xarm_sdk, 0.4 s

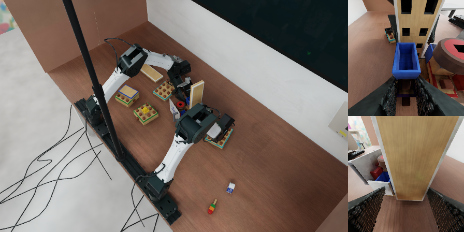R 397 -60 58, 10 97 -24, 99 -10 -1, 83. L 434 29 51, -13 -86 -49, -99 15 0, 31. Camera -168 -549 1070, 38 44 -81, 76 -65 0
right.set_servo_cartesian([397.4, -60.4, 57.7, -177.3, -76.1, 81.4])
right.set_gripper_position(771)
left.set_servo_cartesian([433.9, 29.2, 51.1, -179.7, -60.9, -98.7])
left.set_gripper_position(293)

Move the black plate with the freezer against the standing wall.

right.set_servo_cartesian([403.2, -79.3, 90.2, -185.6, -75.9, 88.6])
right.set_gripper_position(778)
left.set_servo_cartesian([438.7, 31.0, 81.5, -178.1, -59.6, -98.6])
left.set_gripper_position(0)
